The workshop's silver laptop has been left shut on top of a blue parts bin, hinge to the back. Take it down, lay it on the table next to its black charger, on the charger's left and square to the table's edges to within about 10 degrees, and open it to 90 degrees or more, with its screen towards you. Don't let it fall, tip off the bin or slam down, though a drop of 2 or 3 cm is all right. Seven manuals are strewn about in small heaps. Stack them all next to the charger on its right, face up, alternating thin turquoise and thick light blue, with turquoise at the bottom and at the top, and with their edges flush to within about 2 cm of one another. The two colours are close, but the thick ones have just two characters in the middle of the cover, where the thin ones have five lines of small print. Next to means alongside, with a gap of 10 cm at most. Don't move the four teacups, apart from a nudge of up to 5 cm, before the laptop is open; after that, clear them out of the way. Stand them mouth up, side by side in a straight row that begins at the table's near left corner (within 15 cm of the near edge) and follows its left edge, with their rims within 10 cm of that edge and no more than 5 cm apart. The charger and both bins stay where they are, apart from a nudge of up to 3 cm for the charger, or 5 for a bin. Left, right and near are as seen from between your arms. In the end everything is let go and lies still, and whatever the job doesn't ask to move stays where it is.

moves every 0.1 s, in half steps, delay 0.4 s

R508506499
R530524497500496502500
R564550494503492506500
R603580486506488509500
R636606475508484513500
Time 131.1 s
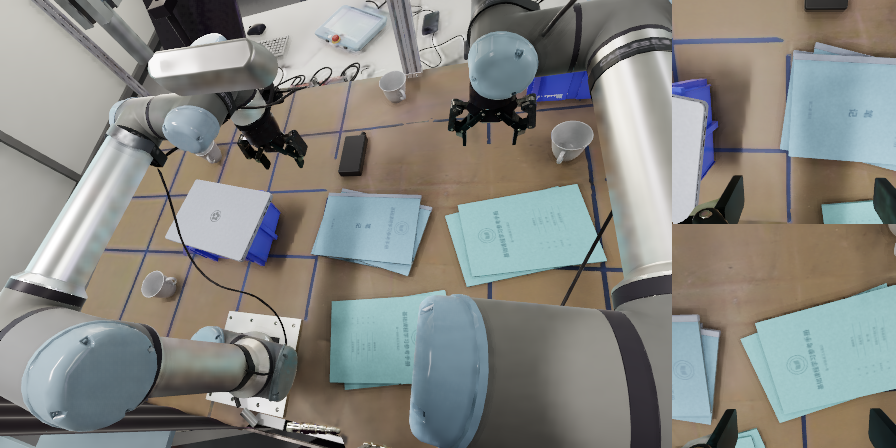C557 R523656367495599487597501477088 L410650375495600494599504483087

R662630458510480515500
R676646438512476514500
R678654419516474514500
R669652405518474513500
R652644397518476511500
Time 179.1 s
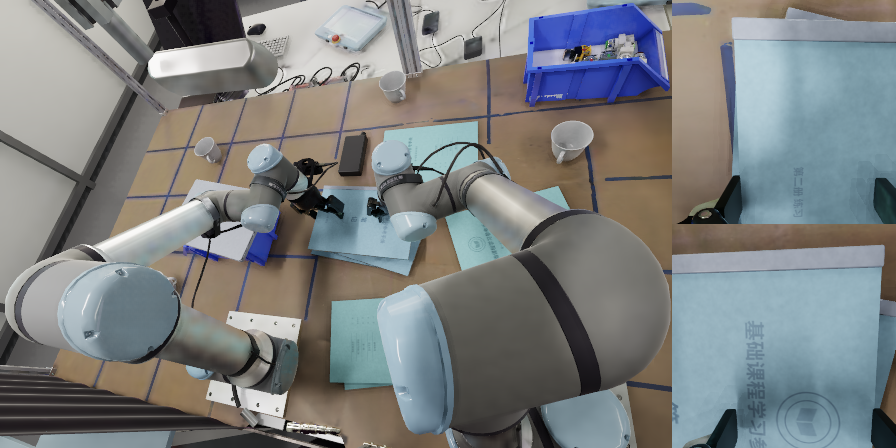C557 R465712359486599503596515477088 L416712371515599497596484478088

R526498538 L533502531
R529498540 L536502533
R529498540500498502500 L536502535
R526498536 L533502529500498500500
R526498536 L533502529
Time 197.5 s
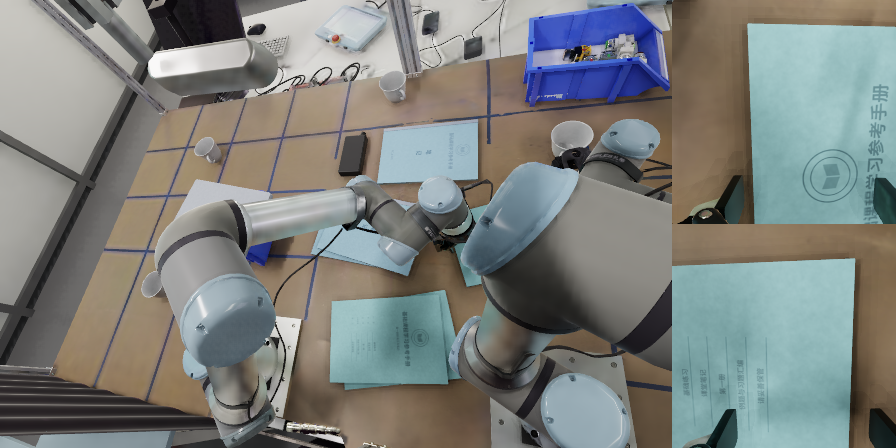C557 R564725348485599498598515513088 L508725341516599502598484513087

R490508498 L498510500
R488506498 L498510502
R488504498 L498508502
R488504498 L498506502
R488502498 L498506502
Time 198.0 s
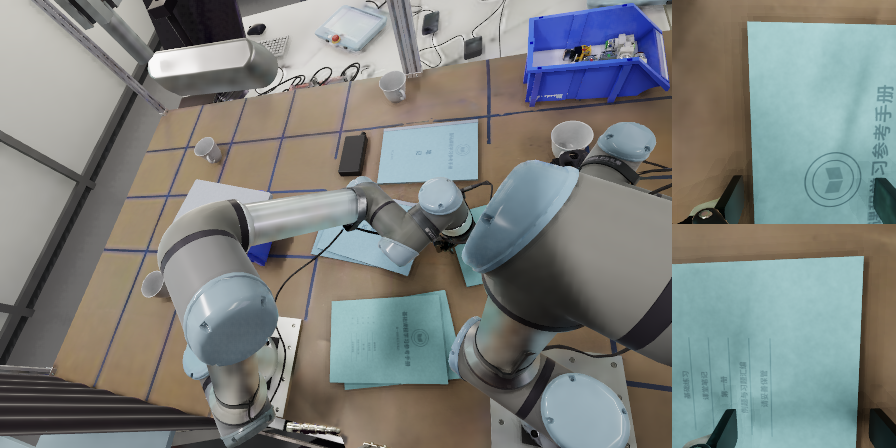C557 R563726348485599498598515513088 L508727341516599502598484513087

R490502498 L498504502
R490500498 L498504502
R491500497
R492500499
R492500499
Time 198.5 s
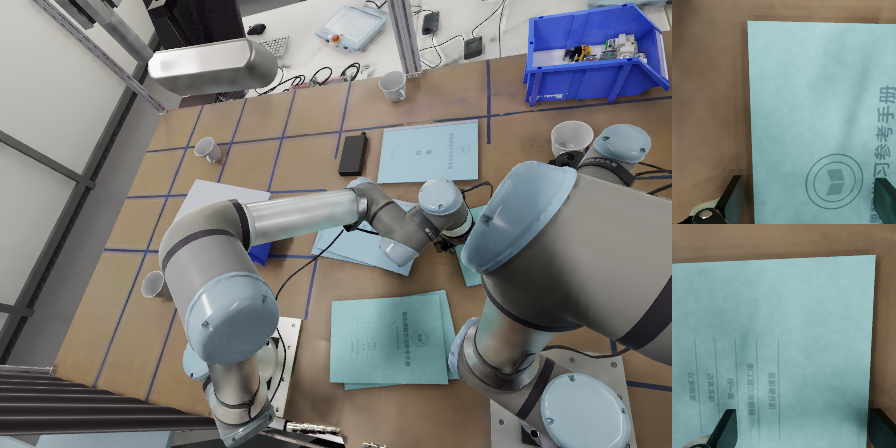C557 R561727348485599498598515513088 L508727341516599502598484513087

R490500500
R491500497
R490500498
R491500497
R490500498 L502500500
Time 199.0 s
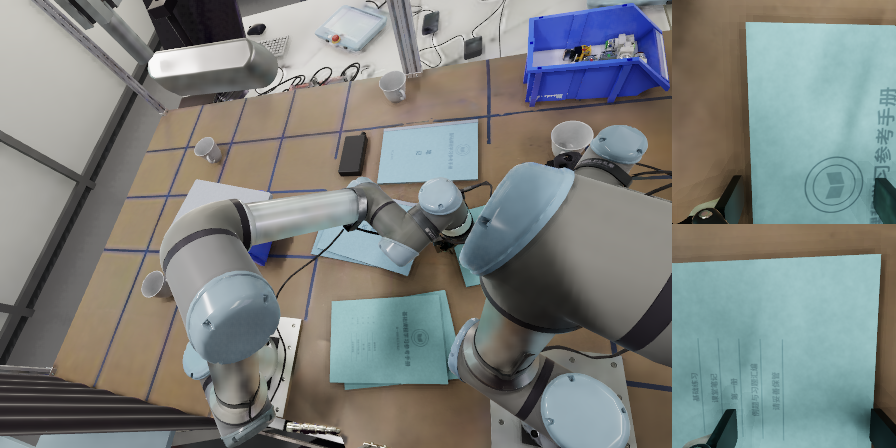C557 R560727348485599498598515513088 L508728341516599502598484513087

R491500497
R491500497
R492498499
R492498499
R494498499
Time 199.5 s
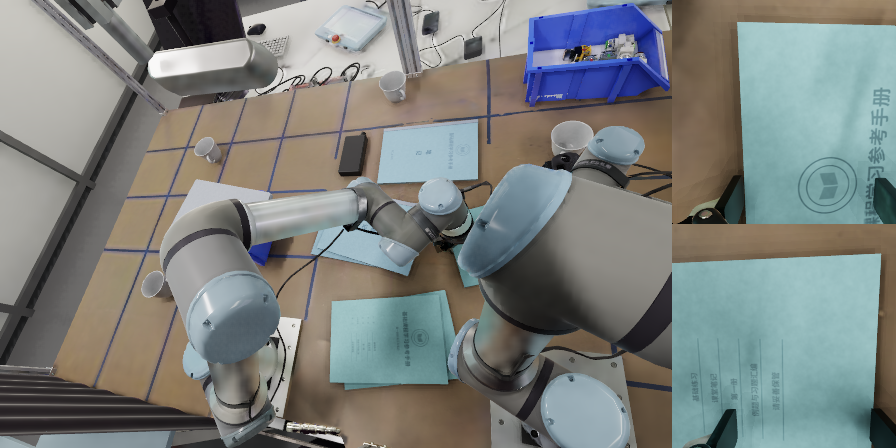C557 R559727347485599498598515513088 L508728341516599502598484513088

R494500499
R493500497
R493500497
R493500497
R493500497
